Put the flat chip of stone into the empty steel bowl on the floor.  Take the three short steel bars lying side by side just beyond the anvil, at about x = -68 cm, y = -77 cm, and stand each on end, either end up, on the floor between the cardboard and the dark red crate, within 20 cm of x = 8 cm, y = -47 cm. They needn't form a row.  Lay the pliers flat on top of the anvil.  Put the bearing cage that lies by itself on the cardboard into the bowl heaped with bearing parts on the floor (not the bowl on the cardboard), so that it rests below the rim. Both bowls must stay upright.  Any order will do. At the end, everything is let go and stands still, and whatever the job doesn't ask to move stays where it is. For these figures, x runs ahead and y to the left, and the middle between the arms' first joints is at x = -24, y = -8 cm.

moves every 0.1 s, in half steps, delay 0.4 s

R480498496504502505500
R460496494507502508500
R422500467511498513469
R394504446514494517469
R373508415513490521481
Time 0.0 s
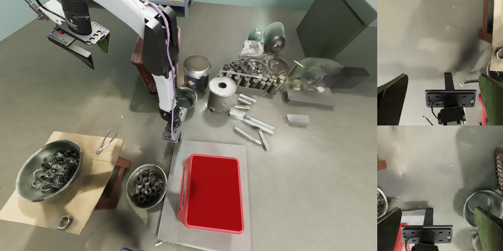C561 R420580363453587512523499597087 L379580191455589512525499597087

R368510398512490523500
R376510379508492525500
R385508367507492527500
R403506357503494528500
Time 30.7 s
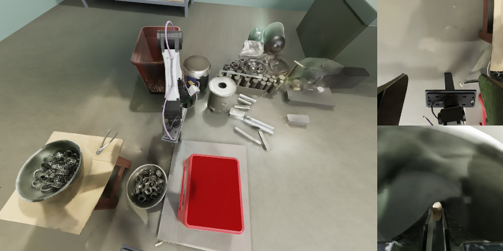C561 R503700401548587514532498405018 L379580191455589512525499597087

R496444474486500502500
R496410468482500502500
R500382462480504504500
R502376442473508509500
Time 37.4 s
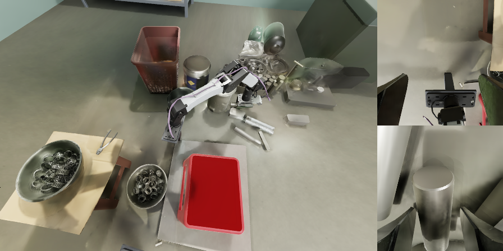C561 R600704399515599503483505402053 L379580191455589512525499597087

R492512501501500502464
R493512498501500502479
R493512498501500502485
R491506499501500504485
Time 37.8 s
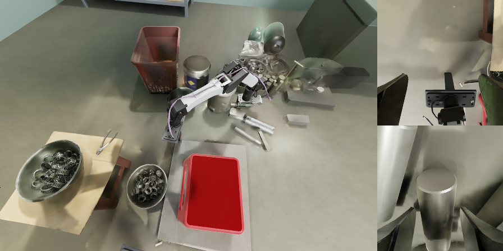C561 R600704399515599503483505402053 L379580191455589512525499597087

R491500499501500504485
R488486496
R484470495500500506490
R481442494498500507490
R482412491498500507490
R484388490498500507490
R489366493
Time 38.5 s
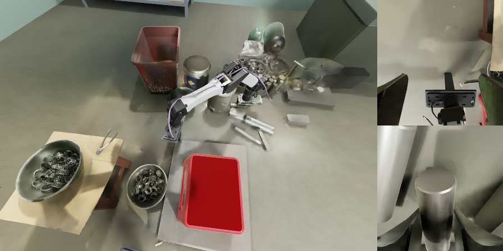C561 R600704399515599503483505402034 L379580191455589512525499597087

R503358501502500499490
R520350510506500492490
R533356517508500487490
R540362519510500484490
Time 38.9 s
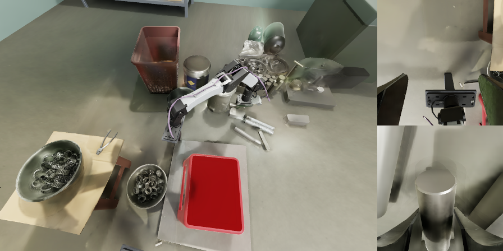C561 R598704398512599501483503401034 L379580191455589512525499597087

R537372517510500484490
R533378517508500487490
R533382517508500487490
R533382517508500487490
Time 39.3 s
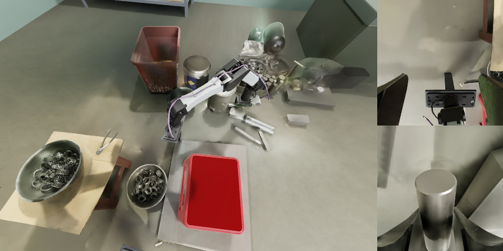C561 R595701396508600499483501401034 L379580191455589512525499597087

R535384516508500487490
R535394518510500484490
R533414517508500487490
R525438513507500489490
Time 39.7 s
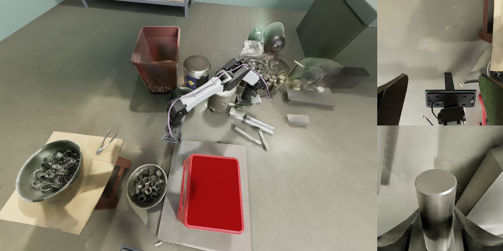C561 R595699396508600499483501401034 L379580191455589512525499597087

R518464509506500492490
R510484505
R508494504
R505498503
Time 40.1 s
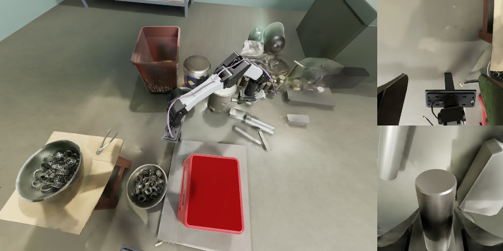C561 R598689398512599501483503401034 L379580191455589512525499597087

R506498504
R506498504
R508496506
R508498506
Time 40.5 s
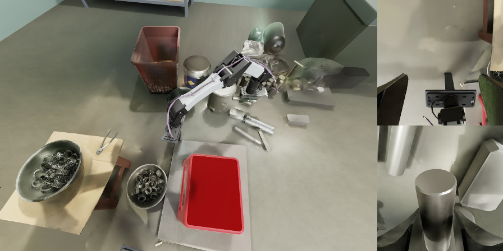C561 R599686398513599502484505401034 L379580191455589512525499597087

R508498506
R506498504
R503500503
hold
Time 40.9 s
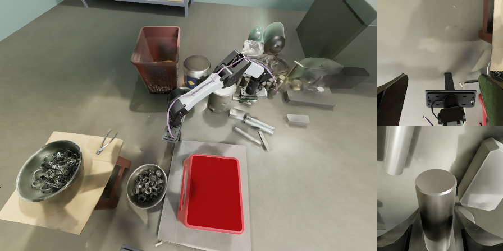C561 R598686398513599502484505401034 L379580191455589512525499597087

hold
hold
hold
R503490516503498497490
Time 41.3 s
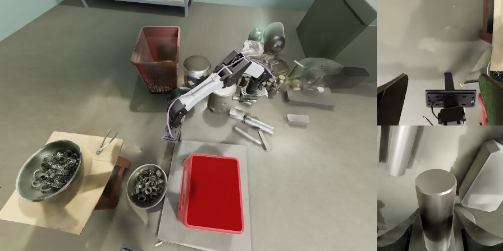C561 R599686398514599503484505402034 L379580191455589512525499597087

R504480530506496494490
R501454567512488486490
R499432599518482479490
R482402645525472473490
R469380681530462469490
R446370695534458470490
R433368693534456470490
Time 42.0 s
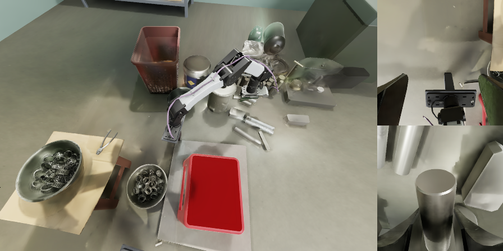C561 R600683400516598505485508401034 L379580191455589512525499597087

R417372677536456474490
R409376665534456474490
R396380652534456476490
R387380649535456478490
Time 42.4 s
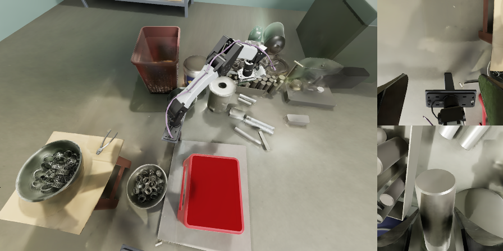C561 R592665425526594521505520402034 L379580191455589512525499597087

R370380644537454479490
R359378641540452481490
R344380629541450482490
R338380621541448484490
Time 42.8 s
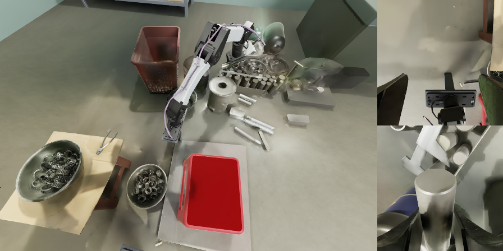C561 R574647447527588538530530409034 L379580191455589512525499597087

R329382607542448486490
R322384598542448488490
R312390583541448491490
R307394574542446493490
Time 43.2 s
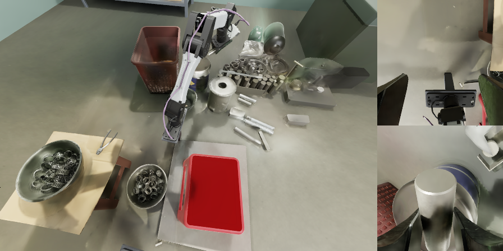C561 R548632463519583552553536424034 L379580191455589512525499597087

R300402557541446495490
R296406546542446499490
R292414528540444501490
R289416519541444503490
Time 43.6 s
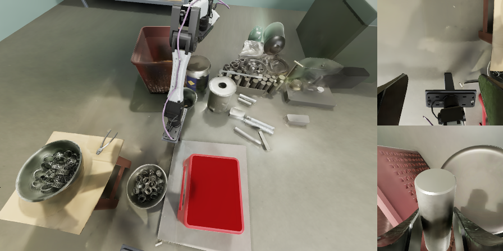C561 R517620470505578562573540444034 L379580191455589512525499597087

R291420503540444506490
R289424493540444508490
R291434478537442509490
R293442467535442510490
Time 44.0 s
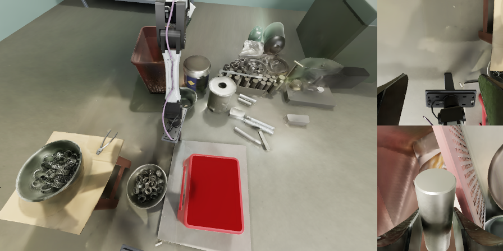C561 R484612468486575565585543470034 L379580191455589512525499597087

R298454450533442510490
R303464438531442511490
R313482424528442510490
R321494418527442510490
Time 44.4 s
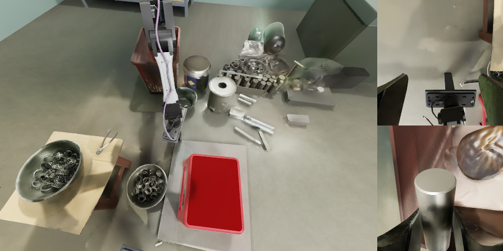C561 R452608458466572560590544498034 L379580191455589512525499597087

R340520409525444505490
R353540405521444501490
R381570406519448494490
R403590410517450488490
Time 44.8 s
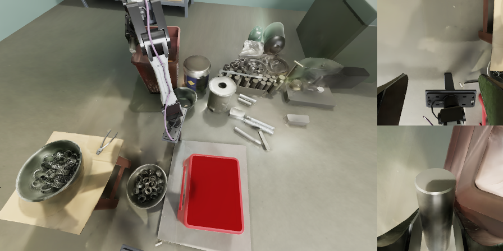C561 R424610439450573547587543526034 L379580191455589512525499597087

R438616419517456480490
R464632428518460473490
R493650441519466467490
R515666449517468463490
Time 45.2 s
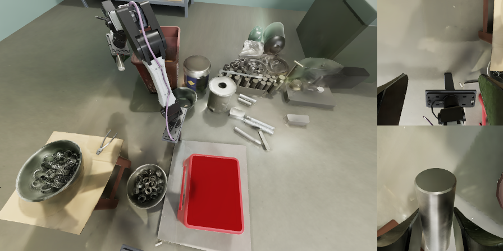C561 R407623415444578528578537551034 L379580191455589512525499597087

R538682456513472458490
R556696459512474454490
R565698462508478455490
R570690462507480458490
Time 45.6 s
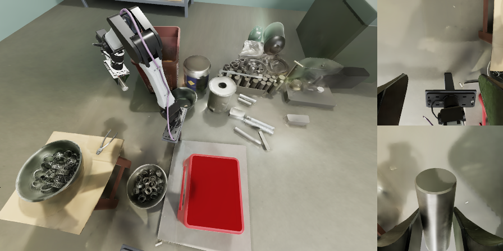C561 R405640397453587516570526566034 L379580191455589512525499597087

R556672473506484467490
R544660481506488473490
R530642490506492481490
R525628492506496485490
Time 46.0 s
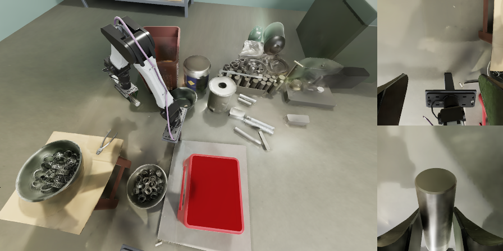C561 R417668383473596509562510577034 L379580191455589512525499597087

R524612490504498486490
R528604489501498485490
R533592485499498484490
R533584485499498484490
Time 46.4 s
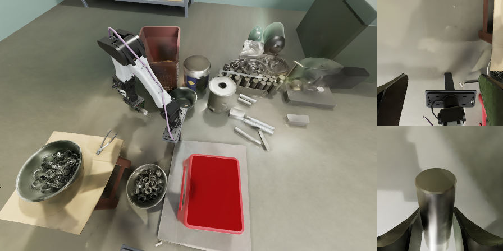C561 R422688380482598508559504581034 L379580191455589512525499597087

R532574488499498484490
R528568489499498484490
R528562489499498484490
R530556488499498484490
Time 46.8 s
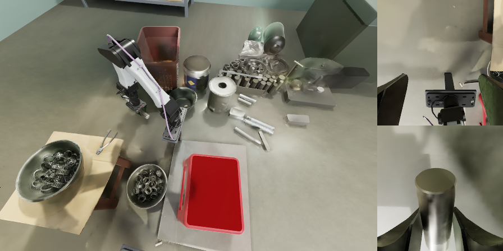C561 R423697379483598508558504581034 L379580191455589512525499597087

R532552488499498484490
R531548486499498484490
R533548485499498484516
R533548485499498484516
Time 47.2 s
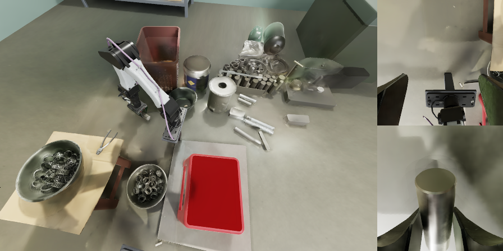C561 R423701379483598507558504581034 L379580191455589512525499597087

R536548482498498482513
R547548476495498478500
R565540462488500470500
R575530454482500464500
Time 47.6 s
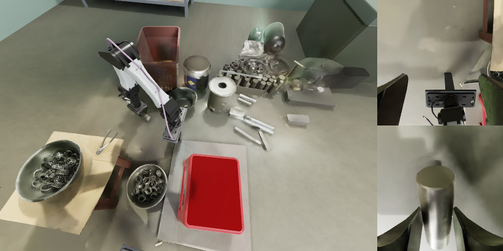C561 R423701379483598508558504581042 L379580191455589512525499597087

R584516447468500447500
R591504438457500432500
R579500447449500422500
R577500445444498411500
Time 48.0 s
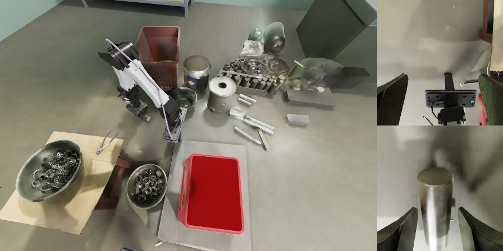C561 R422702380484598509558502582049 L379580191455589512525499597087

R567518453449498420500
R560528457455498428500
R562536459467500445500
R557542462478500459500
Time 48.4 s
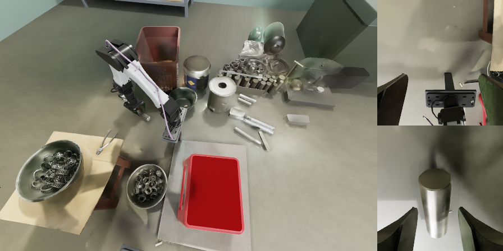C561 R419699382498600498558502581049 L379580191455589512525499597087

R568536457482500466500
R568532457483500468500
R570532456484500470500
R568532457484500470500
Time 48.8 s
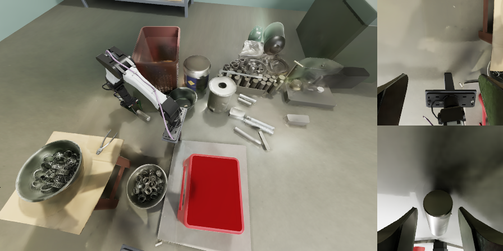C561 R414701385513598488558502581049 L379580191455589512525499597087

R568534457484500470500
R568534457484500470500
R562532459487500473500
R548520467489500478500
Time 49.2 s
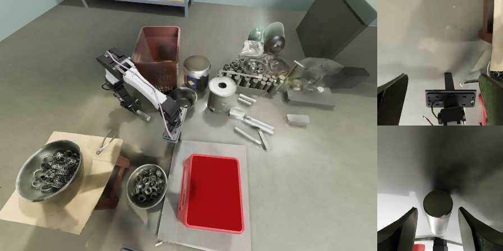C561 R414701385515598487558502581049 L379580191455589512525499597087

R529508480494500487500
R515502489498500492500
R507500496
R505502496
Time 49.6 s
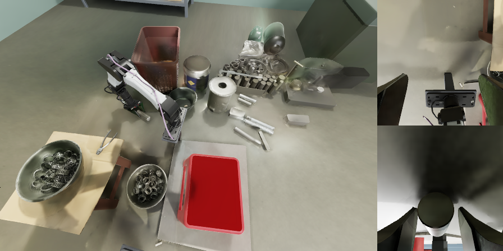C561 R420704382524595482558501582049 L379580191455589512525499597087

R503502497
R503504497
hold
hold
